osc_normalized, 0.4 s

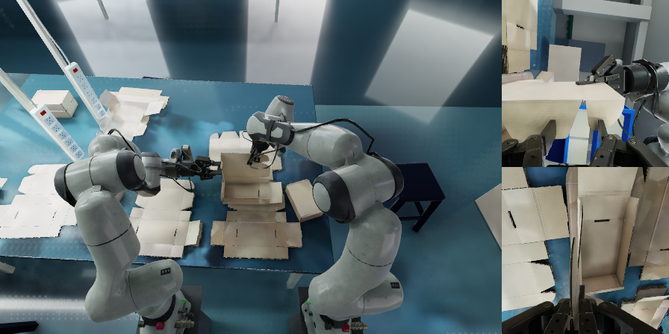R 561 -6 185, -15 35 -92, -99 0 16, 3. L 527 129 182, 0 -100 4, 12 4 99, 56. Camera -138 -7 1170, 56 0 -83, 1 -100 1

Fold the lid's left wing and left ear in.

[0.000, 0.000, 0.000, 0.000, 0.000, 0.000, 0.99, 0.000, 0.018, 0.000, 0.009, 0.003, -0.001, -0.27]
